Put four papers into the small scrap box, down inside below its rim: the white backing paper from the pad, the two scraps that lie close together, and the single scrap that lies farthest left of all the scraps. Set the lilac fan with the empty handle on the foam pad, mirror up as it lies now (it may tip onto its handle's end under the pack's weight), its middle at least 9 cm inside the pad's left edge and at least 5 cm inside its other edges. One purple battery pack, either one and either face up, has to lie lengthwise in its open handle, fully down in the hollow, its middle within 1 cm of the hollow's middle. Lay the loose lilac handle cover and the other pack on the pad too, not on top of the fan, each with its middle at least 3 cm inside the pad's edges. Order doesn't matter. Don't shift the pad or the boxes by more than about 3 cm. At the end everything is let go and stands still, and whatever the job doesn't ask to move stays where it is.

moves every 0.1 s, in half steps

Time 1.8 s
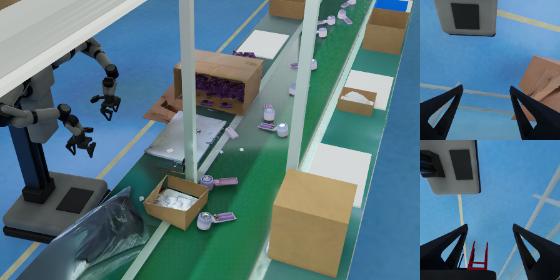C536 R343876730501600500597499474089e277789689 L365875819502600500523499597089e323797889

L498502507e496494501
L491506523501494504500e489478505
L483514556504486507500e476456510
L474518587507480511500e462436511
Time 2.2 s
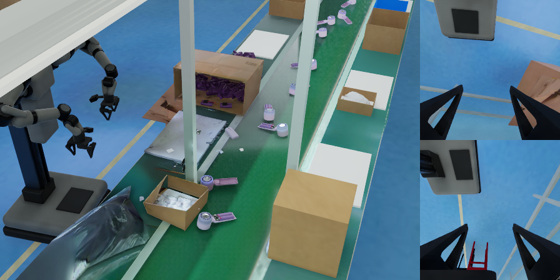C536 R343876730501600500597499474089e277789689 L361877825497600502518499598089e320791890

L469516617511472510500e447418511
L459508634510464508500e434406506
L450498648509456504500e418398500
L446484656508450500500e407396490
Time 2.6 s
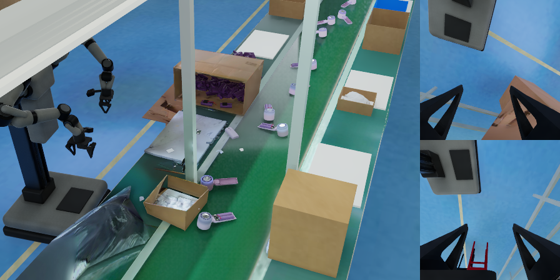C536 R342876730501600500597499474089e277789689 L349880851488599505493494600089e307774891

L437472654505446497500e400400479
L424466644504444493500e395408468
L411464625500446492500e395422460
L424458609501448485500e400434455
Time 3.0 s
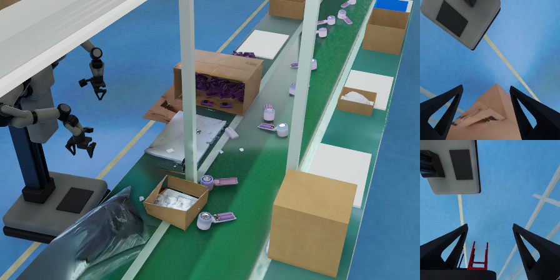C536 R342876730501600500597499474089e277789689 L333874878489599502457494590089e288758885

L434458591502452481500e410448452
L440464566500460484500e423460455
L458470545501472485500e443474462
L478482526501484489500e465486476
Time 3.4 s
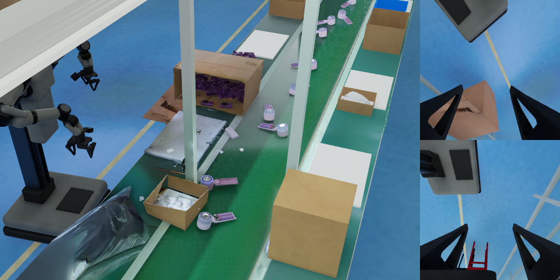C536 R343876730501600500597499474089e277789689 L320868890497600501436498577089e274750877

L494492510500492492500e485494489
L504496501
L506498501
L506498499
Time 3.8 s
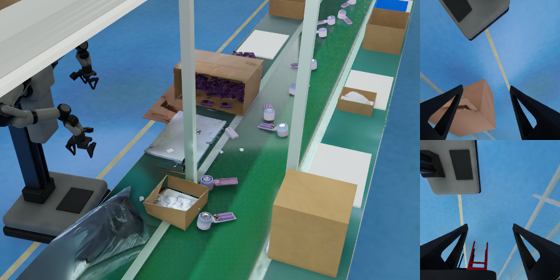C536 R343876730501600500597499475089e277789689 L320868891499600501434499575089e272750876

L506498499
L506498499
L504498501
hold
hold
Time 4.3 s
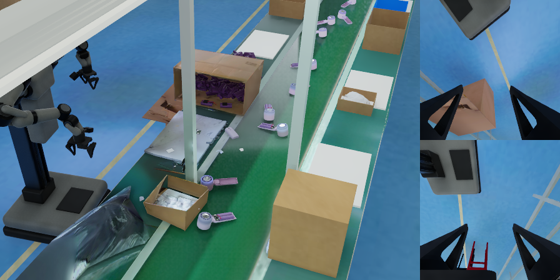C536 R343876730501600500597499475089e277789689 L320868891500600500434500575089e272750876

hold
R497496497e496494501
R490484484496496501500e484476504
R477468466495492503500e465450509
R464452453491490506500e444428514
R455436443489492505500e424418525
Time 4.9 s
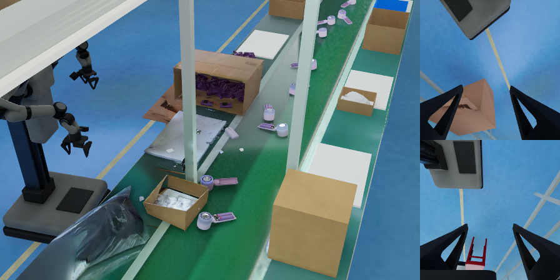C536 R338871725498600497598502479089e272781691 L320867891500600500434500575089e272750876

R446426441490492502500e403418534
R439420445492492502500e385426545
R431422453496494501500e374442556
R431426470500496498500e369464563
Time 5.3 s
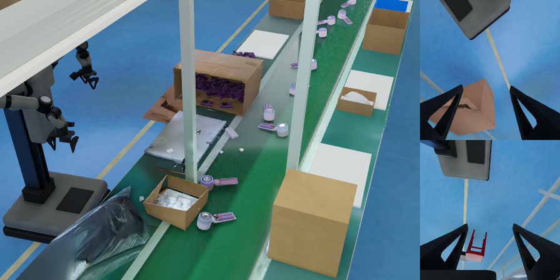C536 R323856716494600494599505486089e248767700 L320867891500600500434500575089e272750876

R436434483503496495500e372488564
R443444495504496493500e383510561
R454456505506496492500e399524558
R462470513506494492500e417532549
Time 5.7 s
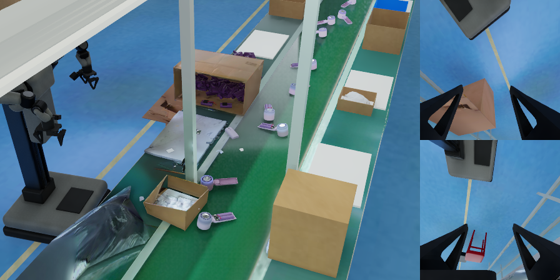C536 R312847716497600498599503490089e227767712 L320867891500600500434500575089e272750876

R475478516506494492500e439530538
R486486510502496493500e463522524
R495494503e484510510
R497500503
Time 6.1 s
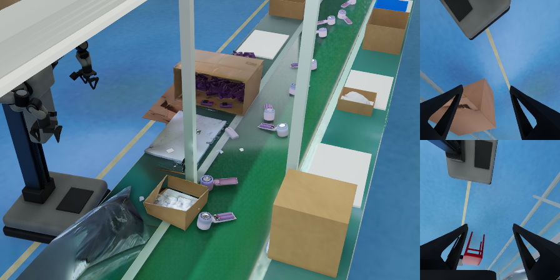C536 R310845717501600500600499493089e220771716 L320867891500600500434500575089e272750876

hold
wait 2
Re507474504
Re517450502
R495506497e525436492
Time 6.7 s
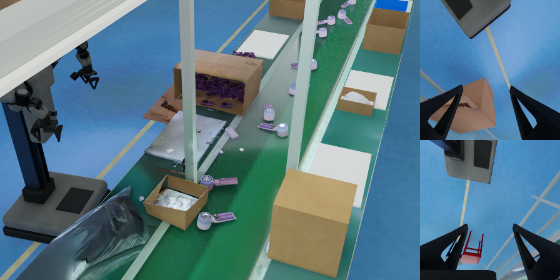C536 R309846718500600500600500494089e222766716 L321868891501600501434500575089e273749877

R492500500e528430487 L499498496
R509484494e533422482 L499494496
R507488496e539418476 L500494498
R502496501e547420472
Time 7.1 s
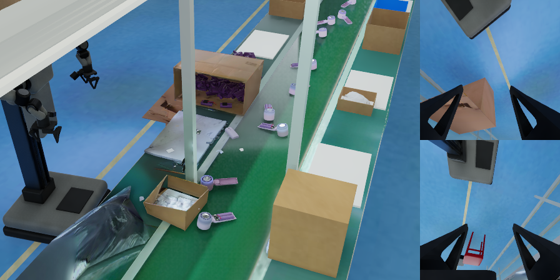C536 R309845717500600500600500492089e225757714 L321867891501600501434500575089e277744880

R501500506e550424469
R501502504e554428466 L498504499
R499504502e555432464 L498504499
R499504502e558438461 L498506499
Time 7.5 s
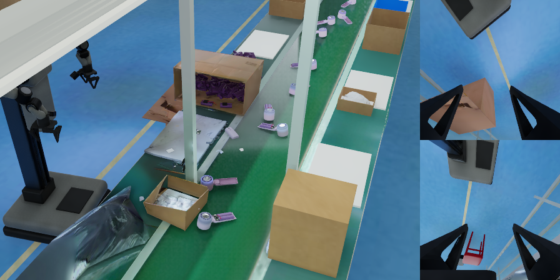C536 R309844717499600500600501493089e234744709 L321866891501600501434500575089e285739885

R499506502e560442459 L500506498
R499506504e562450458 L498506499
R499508504e562456458 L498506499
R499508504 L498508499
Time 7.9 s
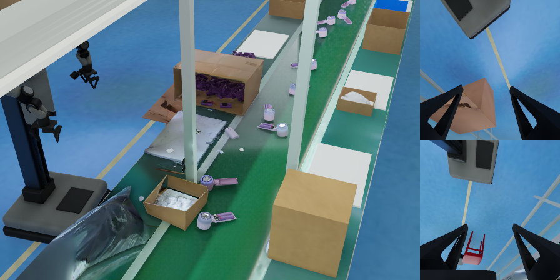C536 R309844717499600500600501493089e242736703 L321866891501600501434500575089e292736888

R497508505 L500508498
R502510500 L500512500
R503512497 L499514502
R498512500 L498510500
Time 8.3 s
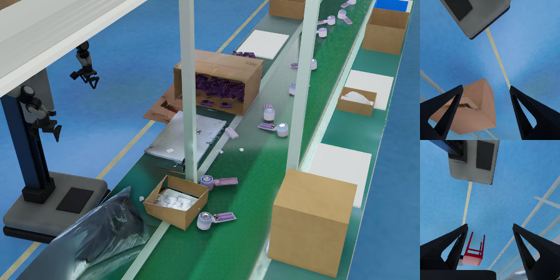C536 R308845718499600500600501493089e244735702 L321867891501600501434500575089e294735889

R501506498 L500504502
hold
hold
hold
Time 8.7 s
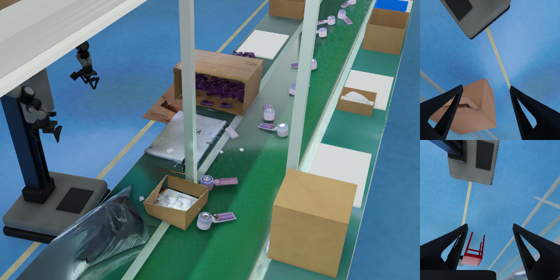C536 R309845718500600500600500493089e245735701 L321867891501600501434500575089e294736889

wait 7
B505499504
B510498508
B514497511
B518496512
B519495513
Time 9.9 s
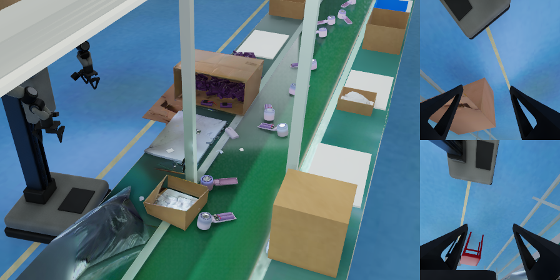C536 R313845718500600500600500495089e249735700 L322868891501600501433500574089e296736888

B519495513
B519494513
B519494513
B519494512
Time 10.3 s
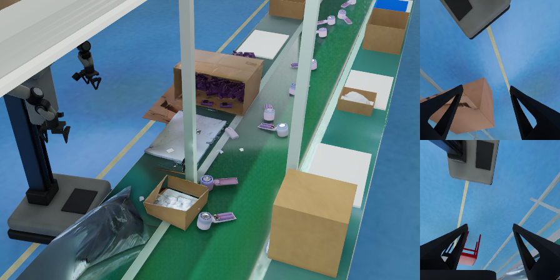C536 R320845716500600500600500498089e256735697 L324868890501600501431500572089e297736887

B519495512
B519495512
B519495513
B519495513
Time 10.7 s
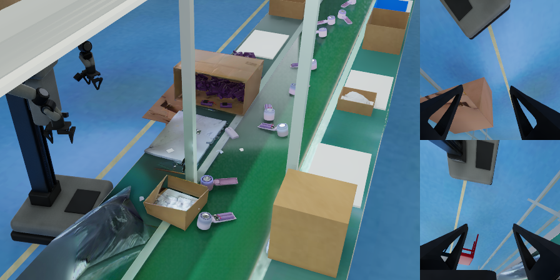C536 R327845716500600500600500501089e264735694 L326868889501600501429500570089e300736885

B519495513
B519495513
B519495513
B519494513
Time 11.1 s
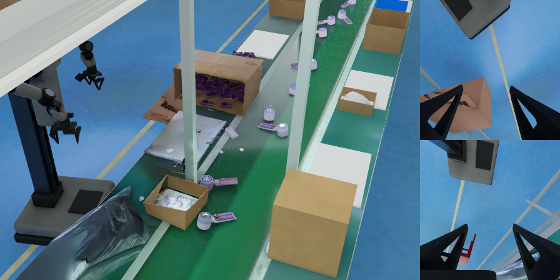C536 R333845715500600500600500503089e270735692 L327868888501600501427500569089e301736884

B519494513
B519494512
B518495512
B518495512
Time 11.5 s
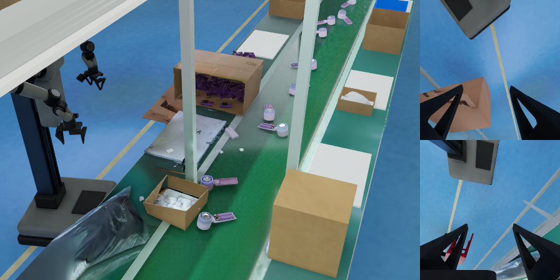C536 R339845715500600500600500506089e278735690 L329868887501600501425500567089e304736882

B518495513
B519495513
B519494513
B519494513
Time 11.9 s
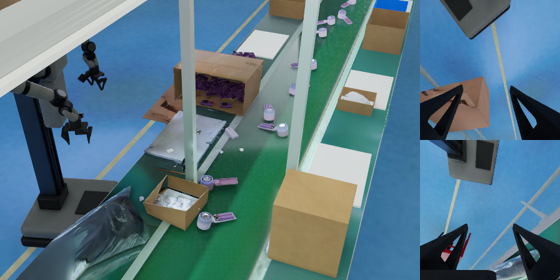C536 R347845714500600500600500509089e286735688 L332868887501600501423500564089e306736881

B519494513
B519495513
B519495513
B519495512
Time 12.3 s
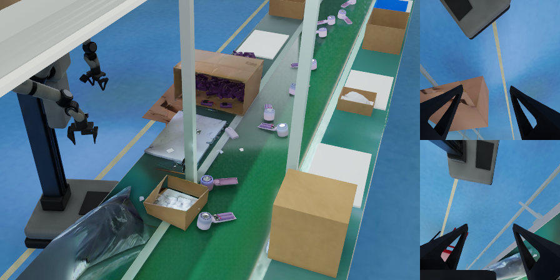C536 R354845714500600500599500512089e293735686 L334868886501600501422500562089e308736880

B519495512
B519494512
B519494513
B518494513
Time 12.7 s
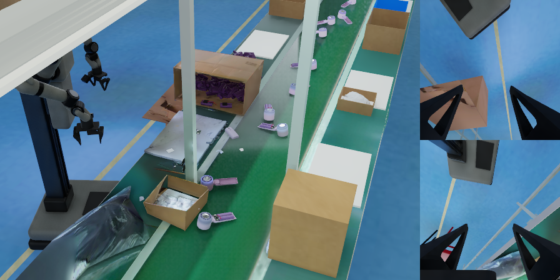C536 R360845714500600500599500514089e301735684 L336868886501600501420500560089e310736878

B518494513
B518495513
B519495513
B519495513
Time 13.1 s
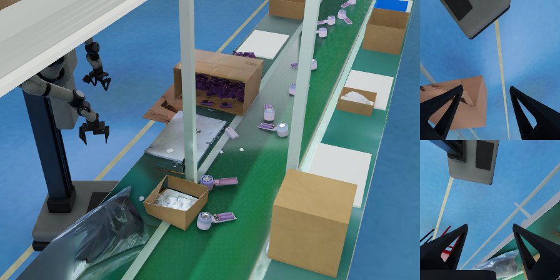C536 R367845714500600500599500517089e308735683 L337868885501600501418500558089e312736877

B519495513
B519495512
B519495512
B519495512
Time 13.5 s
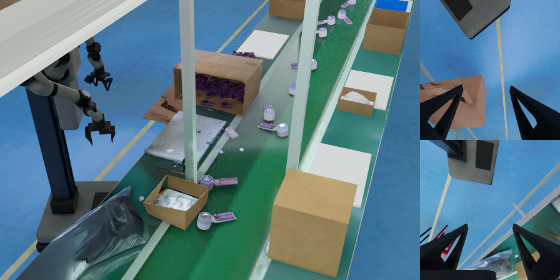C536 R373845715500600500598500520089e315735682 L339868885501600501417500556089e314736876

B519495513
B519495513
B519495513
B519495513
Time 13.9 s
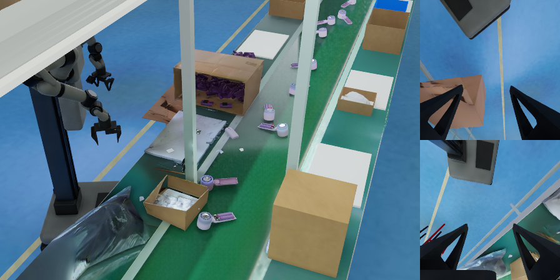C536 R380845715500600500597500523089e324735680 L342868884500600501415500553089e317736875

B519495513
B519495513
B519496513
B519496512
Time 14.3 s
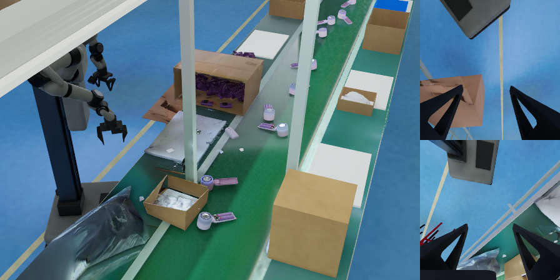C536 R387845716500600500597500525089e331735679 L344868883500600501414500551089e319736873

B519496512
B519496513
B519496513
B519496513
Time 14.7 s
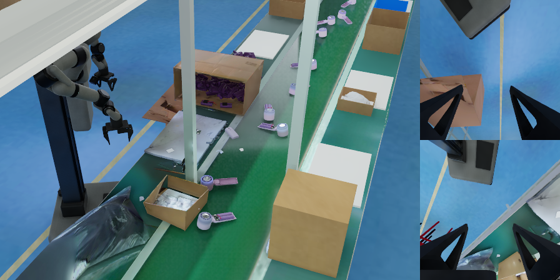C536 R394845717500600500596500528089e339735679 L346868883500600501412500548089e322736872

B519496513
B519496512
B519496513
B519496513
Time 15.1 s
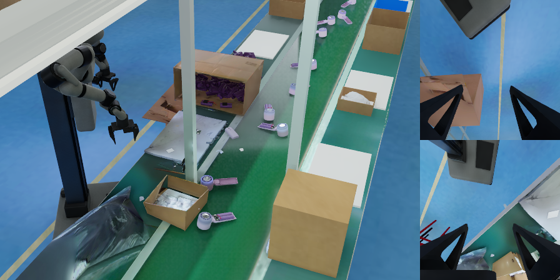C536 R400845718500600500595500531089e347735678 L348868883500600501411500546089e324736871

B519497513
B519497513
B519497513
B520496512
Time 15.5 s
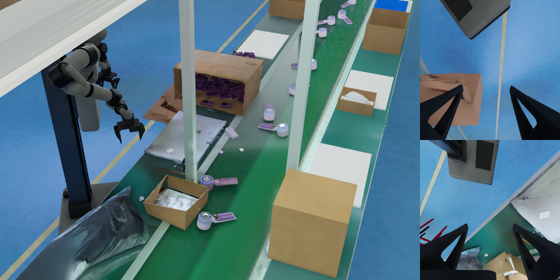C536 R407845719500600500594500533089e354735678 L350868883500600501410500543089e326736871

B520496513
B520496513
B519496513
B519496513
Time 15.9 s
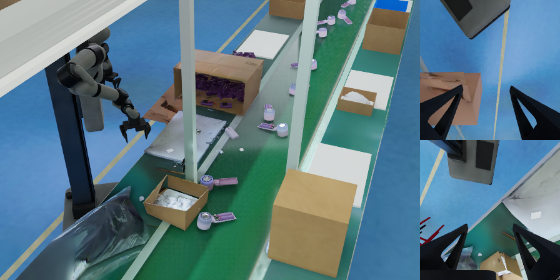C536 R414845721500600500593500536089e362735678 L352868883500600501409500541089e329736870

B519496513
B519496513
B519496512
B519496512
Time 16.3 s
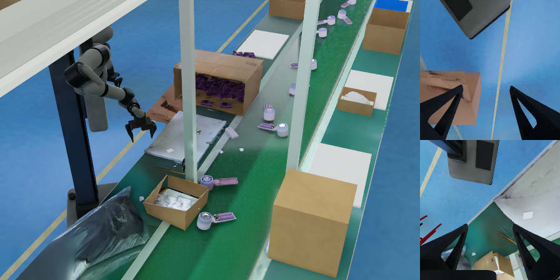C536 R420845722500600500592500538089e370735679 L354868882500600501408500538089e331736869

B519496512
B519496513
B520496513
B520496513
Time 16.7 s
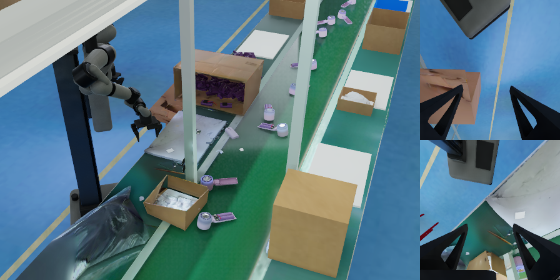C536 R426845724500600500591500541089e376735679 L356868882500600501407500536089e333736868

B520496513
B519496513
B519496513
B519496513
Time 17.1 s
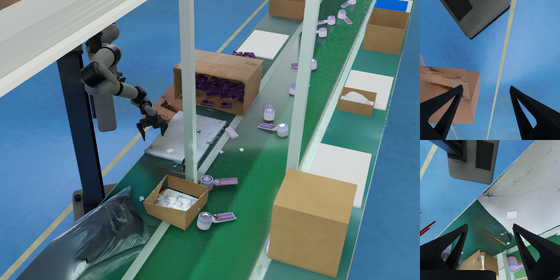C536 R433845726500600500590500543089e385735680 L358868882500600501406500533089e336736868

B519496512
B519496512
B519496513
B519496513
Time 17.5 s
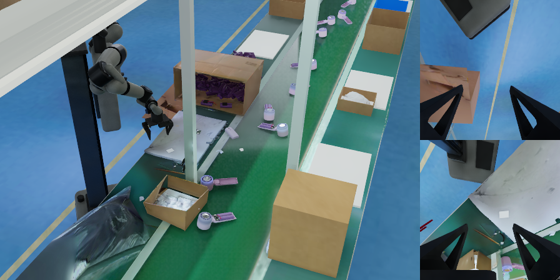C536 R439845728500600500589500546089e393735681 L360868882500600501405500531089e338736867

B519496513
B520496513
B520496512
B520496513
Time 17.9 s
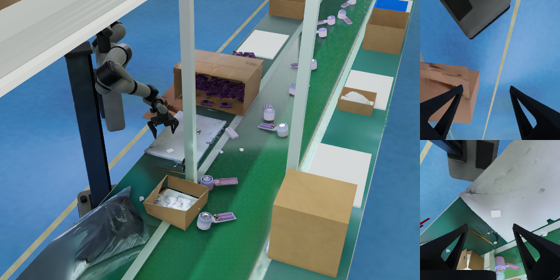C536 R445845730500600500588500548089e399735682 L362868882500600501404500528089e341736867

B519495513
B519495513
B519495513
B519496513
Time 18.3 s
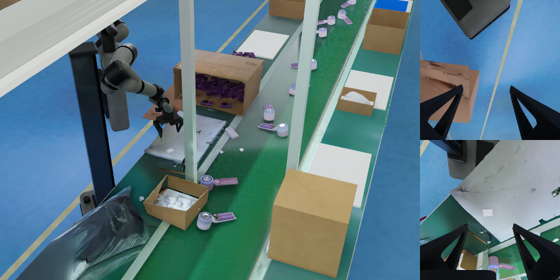C536 R452845733500600500586500551089e408735683 L364868882500600501403500525089e343736866

B519496512
B519496512
B519496513
B520496513
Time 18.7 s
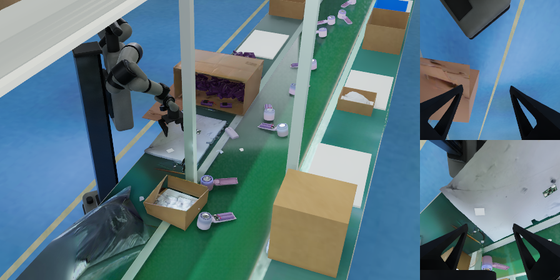C536 R458845736500600500585500553089e415735684 L366868883500600501403500523089e346736866

B520496513
B520496513
B515497509
B509498505
